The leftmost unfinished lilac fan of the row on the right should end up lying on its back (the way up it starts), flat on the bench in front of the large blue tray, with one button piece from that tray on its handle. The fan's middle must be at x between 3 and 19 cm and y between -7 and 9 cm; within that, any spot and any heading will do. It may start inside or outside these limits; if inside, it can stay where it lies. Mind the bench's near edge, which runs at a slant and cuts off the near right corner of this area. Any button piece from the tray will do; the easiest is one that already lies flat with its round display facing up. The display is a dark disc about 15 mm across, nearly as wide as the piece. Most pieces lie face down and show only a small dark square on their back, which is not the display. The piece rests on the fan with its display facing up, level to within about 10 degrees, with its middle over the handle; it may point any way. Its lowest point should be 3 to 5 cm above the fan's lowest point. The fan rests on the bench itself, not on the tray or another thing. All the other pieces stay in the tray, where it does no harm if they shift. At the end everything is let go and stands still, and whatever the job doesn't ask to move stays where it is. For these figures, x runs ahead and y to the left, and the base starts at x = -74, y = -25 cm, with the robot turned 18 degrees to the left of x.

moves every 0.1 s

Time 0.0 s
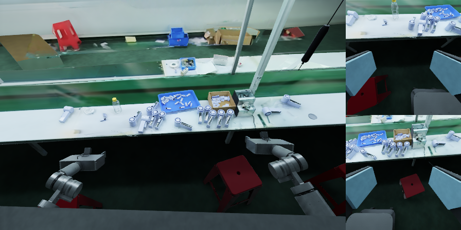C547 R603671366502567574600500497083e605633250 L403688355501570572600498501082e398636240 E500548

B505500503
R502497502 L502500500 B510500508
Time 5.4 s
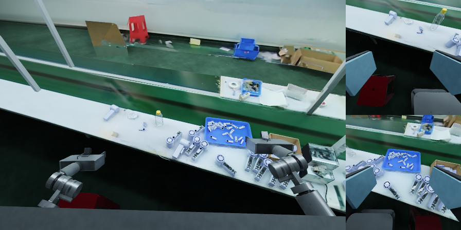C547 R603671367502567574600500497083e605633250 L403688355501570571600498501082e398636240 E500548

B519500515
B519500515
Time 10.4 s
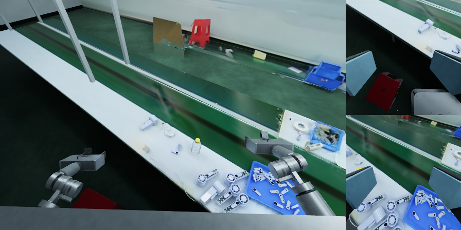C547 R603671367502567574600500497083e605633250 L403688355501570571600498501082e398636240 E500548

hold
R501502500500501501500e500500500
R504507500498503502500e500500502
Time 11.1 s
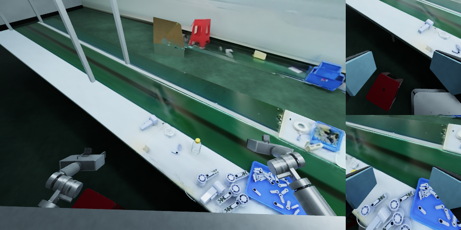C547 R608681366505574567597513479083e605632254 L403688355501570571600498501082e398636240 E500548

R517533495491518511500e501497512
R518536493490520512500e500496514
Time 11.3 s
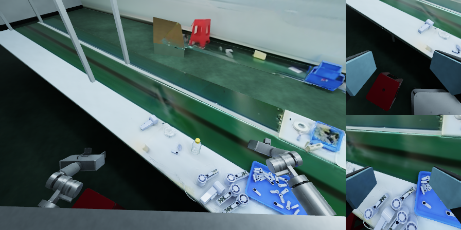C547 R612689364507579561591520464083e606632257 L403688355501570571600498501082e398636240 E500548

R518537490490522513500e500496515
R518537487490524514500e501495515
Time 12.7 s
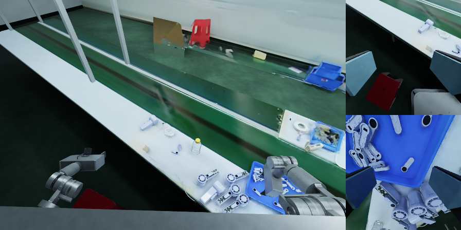C547 R622730330501600502471503404083e607622278 L403688355501570571600498501082e398636240 E500548

R497504489496510502500e501497504
R499503494498505500500e500498502
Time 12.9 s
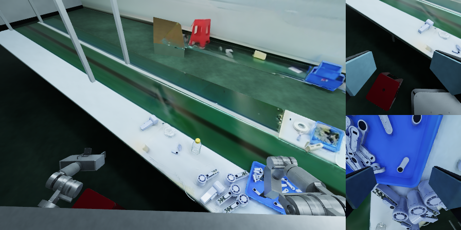C547 R622731328500600500465500406083e607622279 L403688355501570571600498501082e398636240 E500548

R500501498e500500500
hold
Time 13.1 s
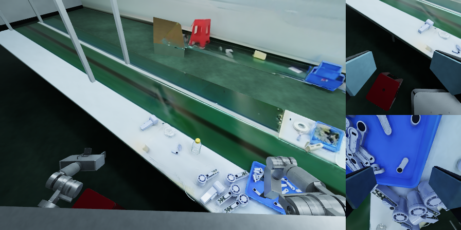C547 R622731328500600499464500407083e607622279 L403688355501570571600498501082e398636240 E500548

hold
hold
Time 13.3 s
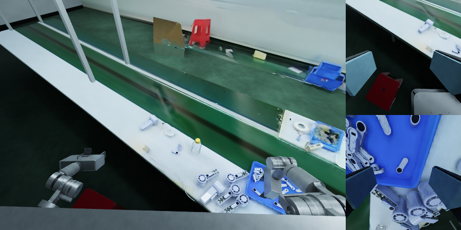C547 R622731328500600499464499407083e607622279 L403688355501570571600498501082e398636240 E500548

hold
R500505500500508500460
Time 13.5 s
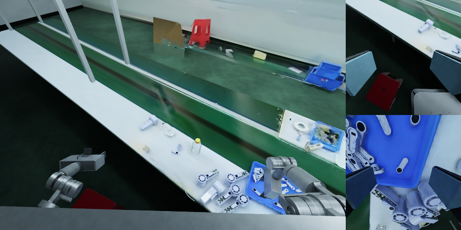C547 R622732328500600499462500408075e607621280 L403688355501570571600498501082e398636240 E500548

R501510500500516500460
R501511500500516501468
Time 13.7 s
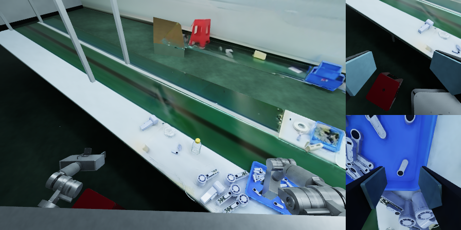C547 R622734328500600500450500413045e607618284 L403687355501570572600498501082e398636240 E500548

R500509501500515501485
R501508501500510500493
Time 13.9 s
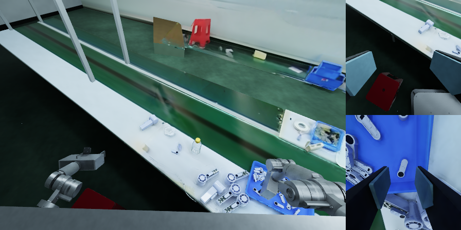C547 R622735328500600500442500419037e607616286 L403686356501570572600498501082e397636240 E500548

R499506500499509500500e499508501
R500509501500511500500e499513497
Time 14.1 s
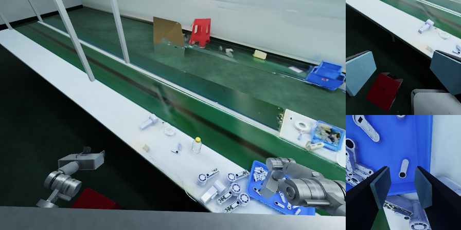C547 R622734328500600500435500424036e607615287 L403685356501570572600498501082e397636240 E500548

R500509500500510500500
R500506500500505500500
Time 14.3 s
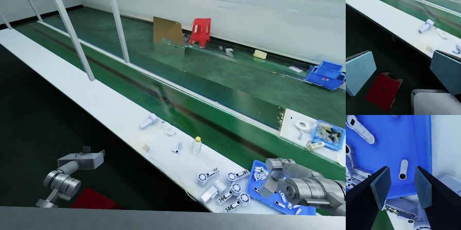C547 R622734328500600500431500428036e607616287 L403684356501570572600498501082e397636240 E500548

R500505500499505500500e499508498 L500497500
R500506500500508500500 L500498500
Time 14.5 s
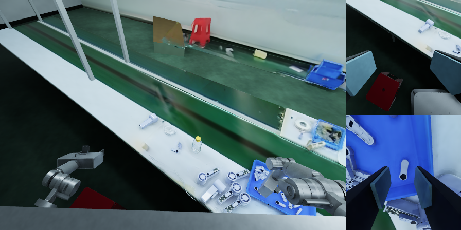C547 R622734328500600499428499431036e607616287 L403683355501570572600498501082e397636240 E500548

R500507500500508500500
R500506500500507500500 L500498499
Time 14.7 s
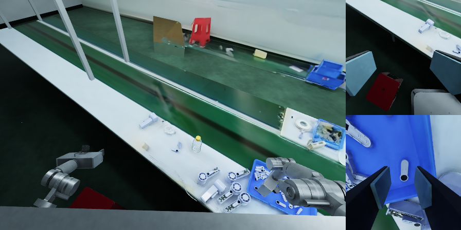C547 R622734328500600499424500435036e607616287 L403682355501570572600498501082e397636240 E500548

R500505500500505500500
R500504499 L500497500
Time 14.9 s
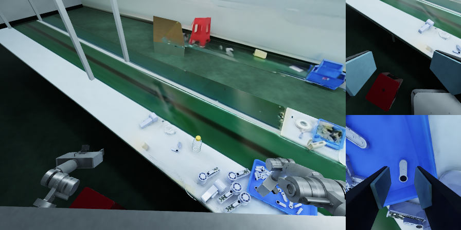C547 R622734328500600499421499439036e607615287 L403681355501570572600498501082e397636240 E500548

R500504501 L500498500
R500505501
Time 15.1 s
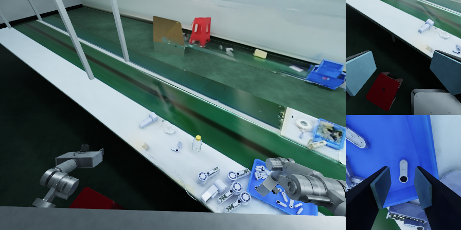C547 R622734328500600499421499439036e608615287 L403680355501570571600498501082e396636240 E500548

R500504500
R500504500
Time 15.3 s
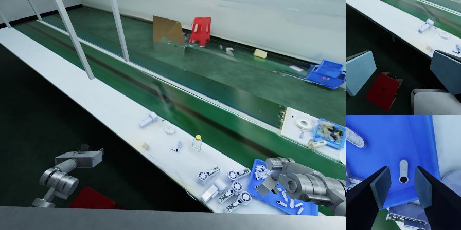C547 R622734328500600499421499439036e608615288 L403680355501570572600498501082e396636240 E500548

R500503500
R500503500
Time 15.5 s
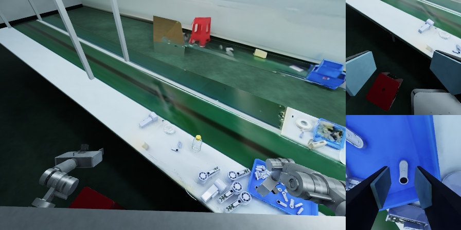C547 R622734328500600499421500439036e608615288 L403679355501570571600498501082e396636240 E500548

R500503501
R500503501
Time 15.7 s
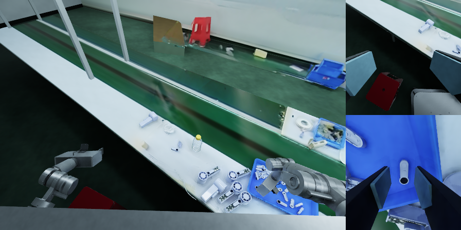C547 R622734328500600499421500439036e608615288 L403679355501570572600498501082e396636240 E500548

R500503500
R500504500
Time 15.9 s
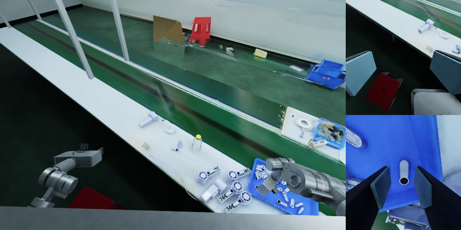C547 R622734328500600499421499439036e609615288 L403678355501570571600498501082e396636241 E500548

R500504500
R500504500
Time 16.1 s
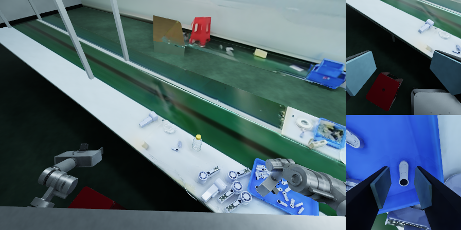C547 R622735328500600499421499439036e609615287 L403678355501570571600498501082e396636241 E500548

R500504500
R500503500
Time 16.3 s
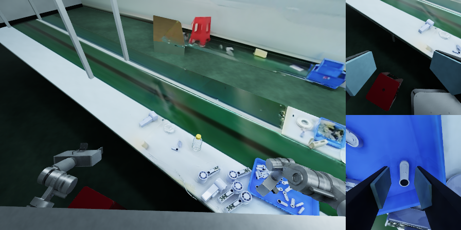C547 R622735328500600499421499439036e609615288 L403677355501570572600498501082e396636241 E500548

hold
hold
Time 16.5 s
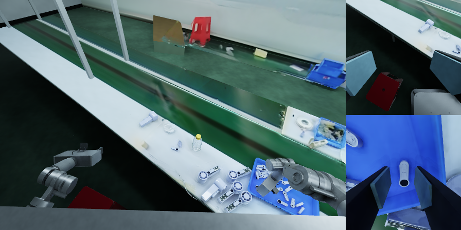C547 R622735328500600499421499439036e609615288 L403677355501570572600498501082e396636241 E500548

hold
hold
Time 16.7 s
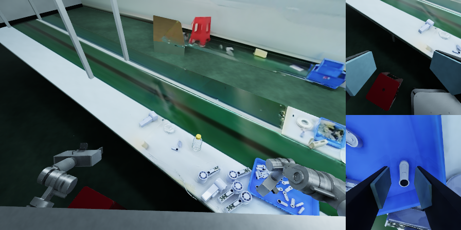C547 R622735328500600499421499439036e609615288 L403677355501570572600498501082e396636241 E500548

hold
R500503499
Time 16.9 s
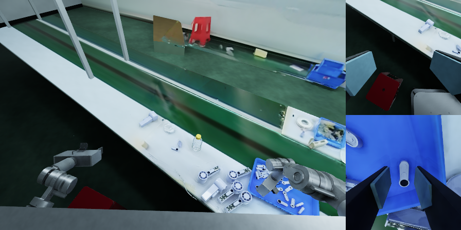C547 R622735328500600499421499439036e609615288 L403677355501570572600498501082e396636241 E500548

R499505498
R499507499
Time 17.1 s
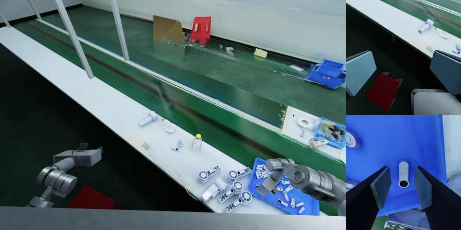C547 R622735328500600499421499439036e610615287 L403676355501570571600498501082e396636241 E500548

R500508500
R500507500
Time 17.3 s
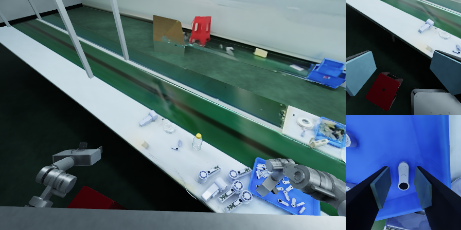C547 R622735328500600500421500439036e610615287 L403675355501570572600498501082e396636241 E500548

R500506500
R500504500
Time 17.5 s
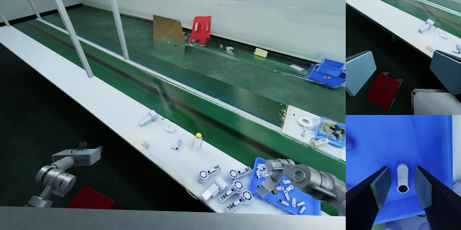C547 R622735328500600499421499439036e610616287 L403675355501570571600498501082e396636241 E500548

R500503500
R500501500500499500476
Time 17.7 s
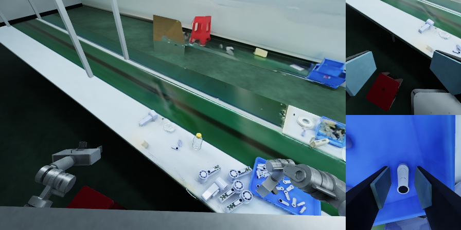C547 R622735328500600499421499439029e610616287 L403674355501570572600498501082e396636241 E500548

R500501501500499500476
R500501500500500500490
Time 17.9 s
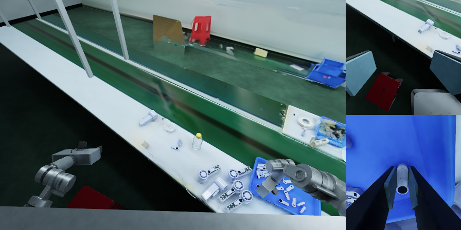C547 R622735328500600499421499438017e610616287 L403674355501570572600498501082e396636241 E500548

R500501500500500500495
R500501501500500500495
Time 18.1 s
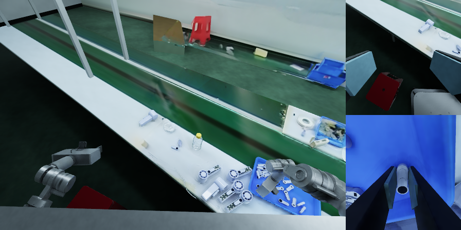C547 R622735328500600499421499439017e610616287 L403674355501570572600498501082e396636241 E500548

R500501500500500500495
R500495500500500500505
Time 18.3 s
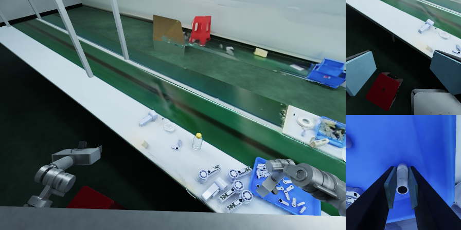C547 R622735328500600499421499439017e610615287 L403674355501570572600498501082e396636241 E500548

R500489500
R500489500
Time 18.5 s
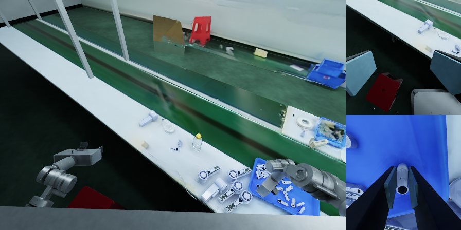C547 R622735328500600499421499439017e610616287 L403675356501570572600498500082e396636241 E500548

R500489500
R500486500
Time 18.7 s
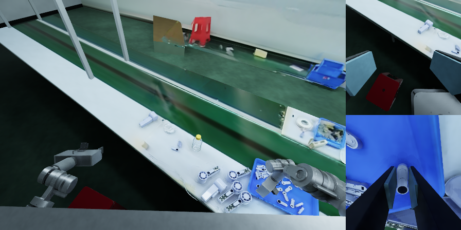C547 R622735328500600499421500438017e609617286 L403678356501570572600498501082e396636241 E500548

R500489500e478533467 L500502500e500504500
R500489500e475543462 L500503500e499511501
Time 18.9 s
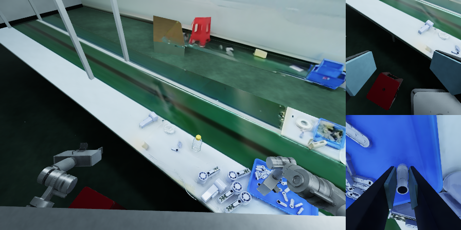C547 R623732328500600499421499439017e606620282 L403677355501570571600498501082e396636241 E500548

R499489496e484530471 L501507501
R502488499501503499500 L500504500
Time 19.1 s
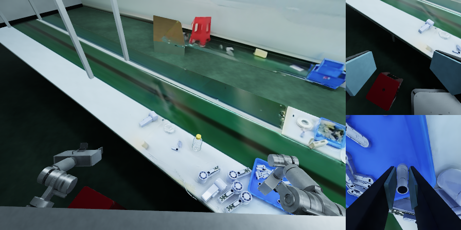C547 R622728328500600500421499439017e603624276 L403677355501570571600498501082e396636241 E500548

R501488499500507500500
R501493498500505500500
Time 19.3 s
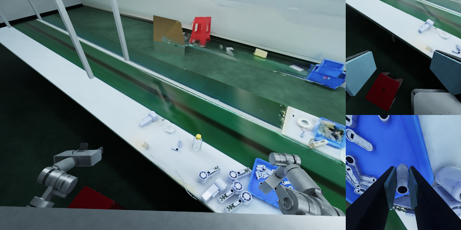C547 R622726328500600499418499443017e601626275 L403677355501570572600498501082e396636241 E500548

R502493498500506499500
R502489496500508499500
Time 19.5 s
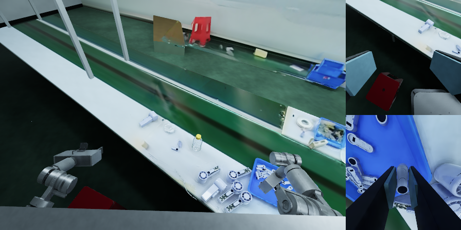C547 R622724327500600499416499446017e601626274 L403677355501570572600498501082e396636241 E500548

R501492497500505500500
R501494496500505500500
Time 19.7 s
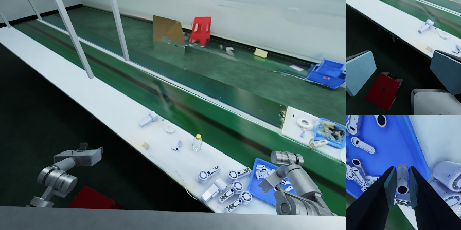C547 R621721327499600500413499450017e599627272 L403677355501570572600498501082e396636241 E500548

R502490495500508500500
R502492495500506500500
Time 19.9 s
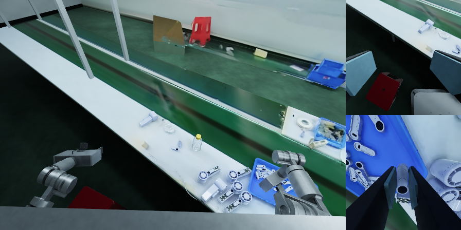C547 R621720326499600500411499454017e598628271 L403677355501570572600498501082e396636241 E500548

R502493495500505499500
R502490493499507499500
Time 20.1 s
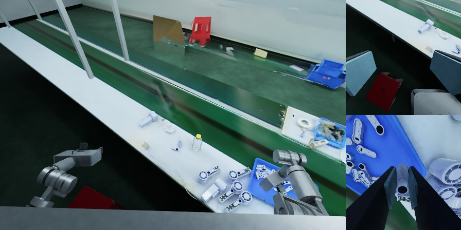C547 R621717325499600500409499458017e597629269 L403677355501570572600498501082e396636241 E500548

R502492494499506500500
R502498497500503500500
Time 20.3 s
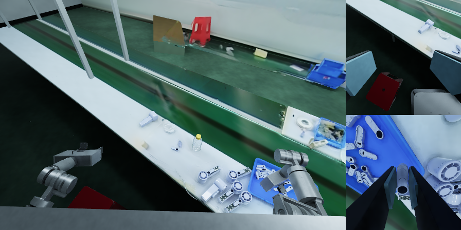C547 R621716324499600499408499461017e596629268 L403677355501570572600498501082e396636241 E500548

R502501498
R503501498
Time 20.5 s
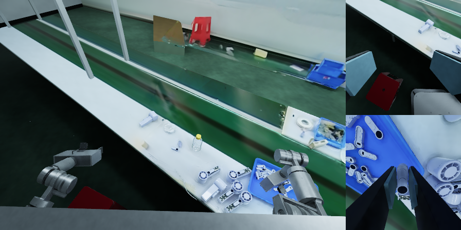C547 R621716324499600500408499461017e596629268 L403677355501570572600498501082e396636241 E500548

R503501498
R503501498
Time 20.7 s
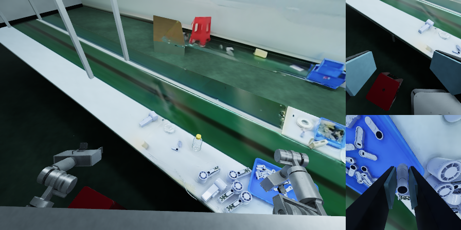C547 R621716324499600499408499462017e596629268 L403677355501570572600498501082e396636241 E500548

R502501499
hold
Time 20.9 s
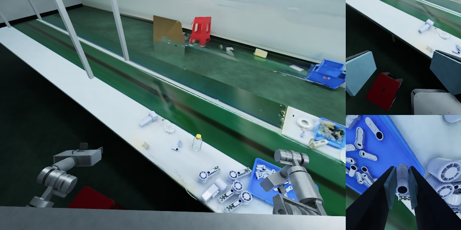C547 R621716324499600499408499462017e596629268 L403677355501570572600498501082e396636241 E500548

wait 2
R501502495e499503495
R502506482500501499500e498508483
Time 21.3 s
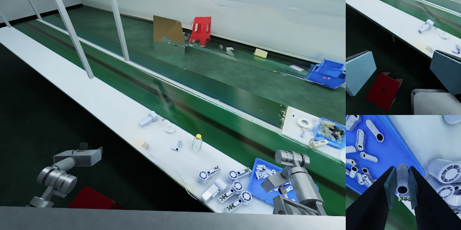C547 R622716323499600500407499462017e596630267 L403677355501570572600498501082e396636241 E500548

R504511466500501498500e497513467
R503514451499501498500e497515453
